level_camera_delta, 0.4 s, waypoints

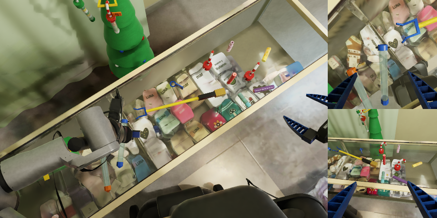R 407 678 180, -56 55 62, 76 2 65, 102. L -160 842 132, 1 98 17, 100 1 -7, 102. Camera 910, 0 97 25, 100 0 0

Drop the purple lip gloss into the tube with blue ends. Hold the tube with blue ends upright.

R441583560506447503500 L500500500
